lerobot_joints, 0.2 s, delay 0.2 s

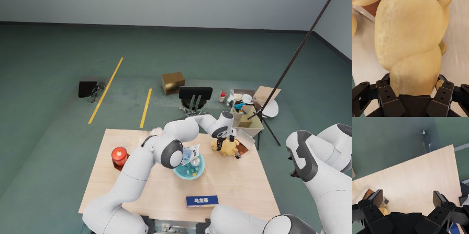R joints -19 -27 -27 -140 -13 115 26, 270 -566 310, 0 0 -100, -95 32 0, 85. L joints -23 62 -33 -68 28 121 0, 521 -292 44, -8 -6 -100, -98 20 7, 65. Camera -44 24 1064, 63 1 -78, 4 -100 2
{"right_j1.pos": -19.4, "right_j2.pos": -27.0, "right_j3.pos": -27.1, "right_j4.pos": -140.5, "right_j5.pos": -13.5, "right_j6.pos": 115.4, "right_j7.pos": 25.6, "right_grip.pos": 100, "left_j1.pos": -23.4, "left_j2.pos": 61.5, "left_j3.pos": -33.4, "left_j4.pos": -68.2, "left_j5.pos": 27.7, "left_j6.pos": 120.5, "left_j7.pos": 0.4, "left_grip.pos": 76}

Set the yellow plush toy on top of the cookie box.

{"right_j1.pos": -19.4, "right_j2.pos": -27.0, "right_j3.pos": -27.1, "right_j4.pos": -140.5, "right_j5.pos": -13.5, "right_j6.pos": 115.4, "right_j7.pos": 25.6, "right_grip.pos": 100, "left_j1.pos": -19.1, "left_j2.pos": 47.7, "left_j3.pos": -37.9, "left_j4.pos": -79.9, "left_j5.pos": 24.1, "left_j6.pos": 117.3, "left_j7.pos": -2.6, "left_grip.pos": 29}
